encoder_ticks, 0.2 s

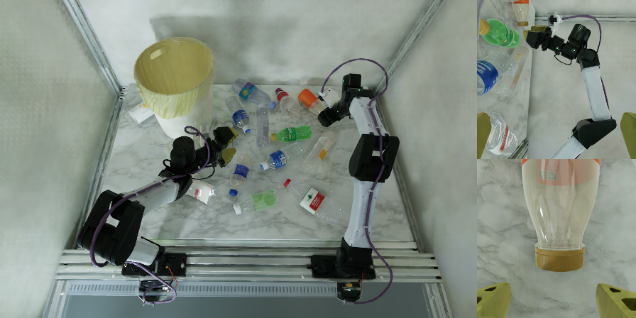R joints -2 141 127 -53 -7 -41, 571 -331 56, 39 9 -91, 58 -80 17, 61. L joints -22 84 36 41 33 -86, 344 55 206, 54 -83 -11, 7 -8 99, 89. Camera -119 47 953, 48 -1 -88, 1 -100 1
2022,3651,3491,1449,1967,1586,61,1795,3006,2460,2514,2423,1069,89

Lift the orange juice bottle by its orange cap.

2023,3647,3492,1466,1963,1583,60,1795,3006,2460,2514,2423,1069,89
